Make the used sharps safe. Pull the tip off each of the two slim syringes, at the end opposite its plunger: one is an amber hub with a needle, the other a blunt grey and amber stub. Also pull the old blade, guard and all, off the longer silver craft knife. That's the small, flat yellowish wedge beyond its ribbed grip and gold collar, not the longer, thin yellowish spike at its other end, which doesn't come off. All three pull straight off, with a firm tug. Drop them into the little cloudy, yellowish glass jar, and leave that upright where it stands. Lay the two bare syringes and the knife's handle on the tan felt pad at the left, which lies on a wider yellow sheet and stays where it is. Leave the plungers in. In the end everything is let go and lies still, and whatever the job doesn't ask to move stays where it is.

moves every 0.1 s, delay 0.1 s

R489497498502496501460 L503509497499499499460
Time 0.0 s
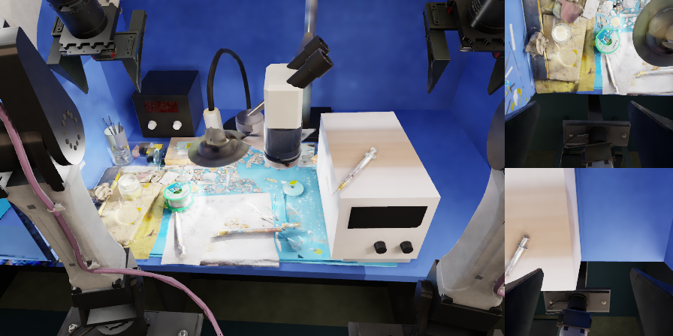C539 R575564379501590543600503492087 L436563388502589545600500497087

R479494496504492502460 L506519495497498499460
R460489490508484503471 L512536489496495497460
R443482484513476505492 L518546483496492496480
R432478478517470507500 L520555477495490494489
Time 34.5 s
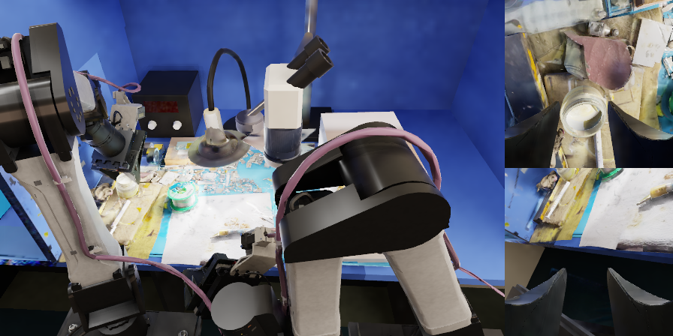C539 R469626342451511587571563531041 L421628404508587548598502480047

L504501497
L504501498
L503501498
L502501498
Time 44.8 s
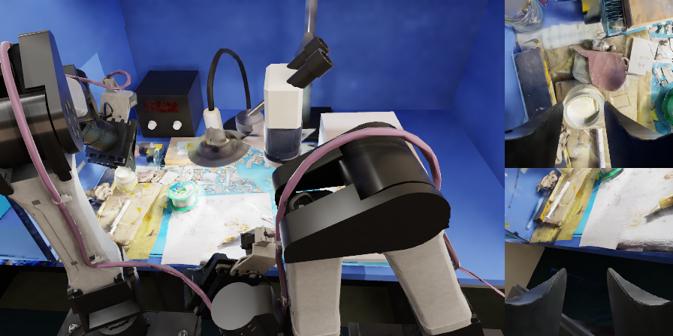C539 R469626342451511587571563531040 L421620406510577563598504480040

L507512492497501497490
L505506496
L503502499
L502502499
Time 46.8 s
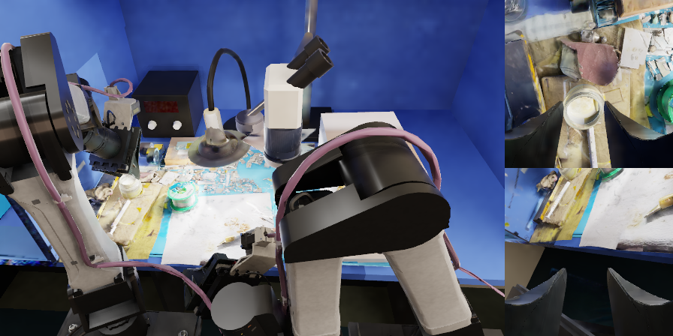C539 R469626342451511587571563531040 L423623404513578561598500479040

L499501497499500500517
L499501497499500500517
L498500498500500500512
L496495505
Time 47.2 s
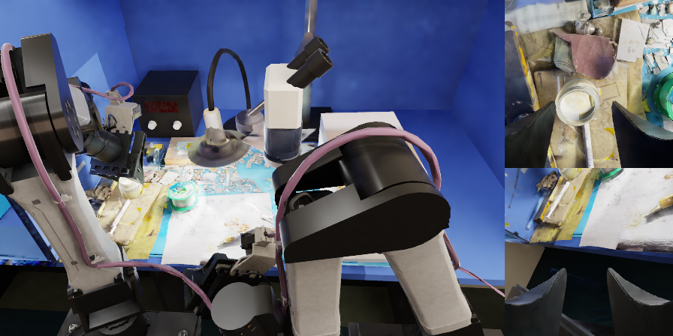C539 R469626342451511587571563531040 L424625402514580559598498479055

L496495505
L497495505
L497495504
L498496504
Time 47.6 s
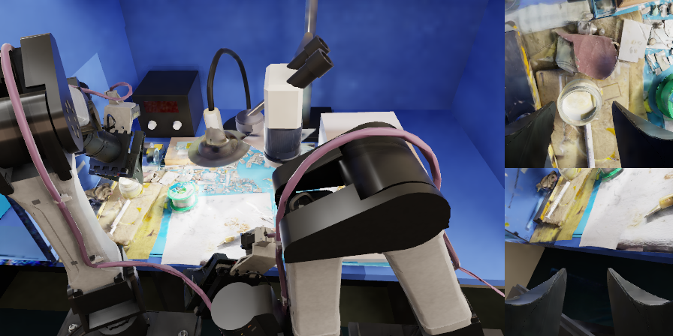C539 R469626342451511587571563531040 L424625402514579559598498479056

L498496504
L499496503
L499496503
L499496503
L499496503
L499497503
L499497503
L499498502
L500498501
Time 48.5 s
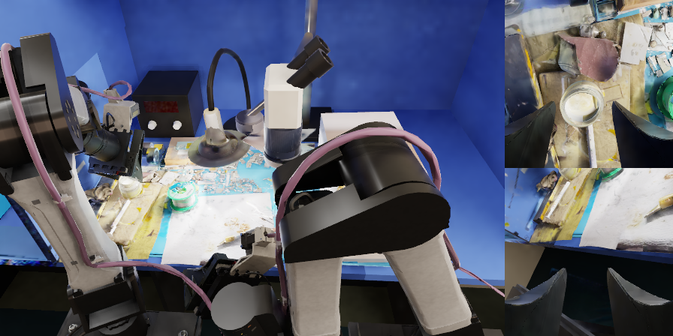C539 R469626342451511587571563531040 L423624403514579560598499479056

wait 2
L500493501501500501500
L500487501503500502500
L500479501505500503500
L500474499507500503500
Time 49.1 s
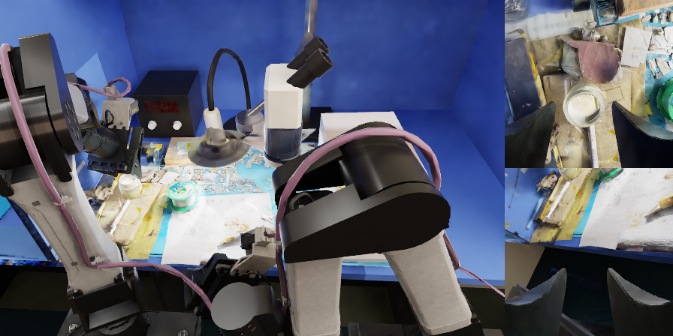C539 R469626342451511587571563531040 L423622404513577562598501479056

L505476496506502504500
L510481493505505504500
L526492482504515505500
L541502472504523507500
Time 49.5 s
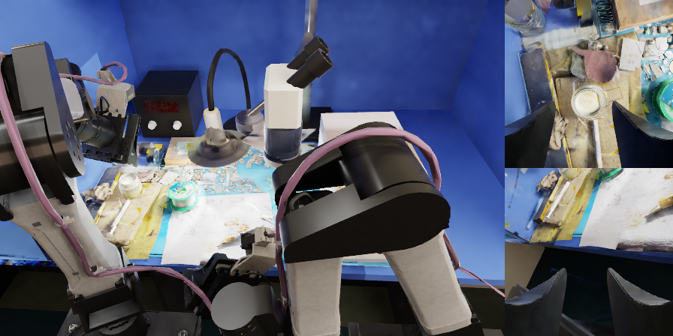C539 R469626342451511587571563531040 L423612404510571569597508477056

L556515461502531507500
L561523457501535507500
L561527456501536506500
L560528456501536506500
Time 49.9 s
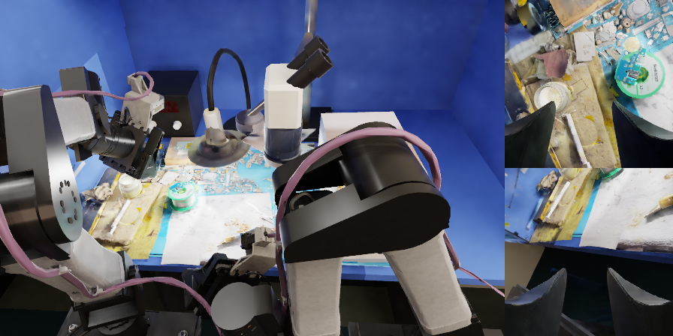C539 R469626342451511587571563531040 L439612394526568569585518451056

L560528455501536505472
L559528454501535504472
L559527455499534503485
L559526455497533503500
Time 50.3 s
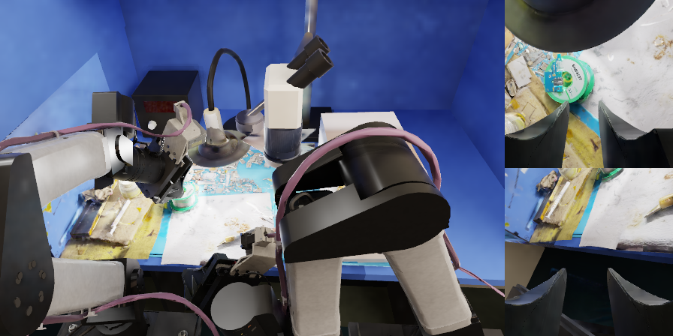C539 R469626342451511587571563531040 L458617382547566559559526424028

L560523462494528505500
L560522468492522507500
L555522478491512509500
L549521487490503511500
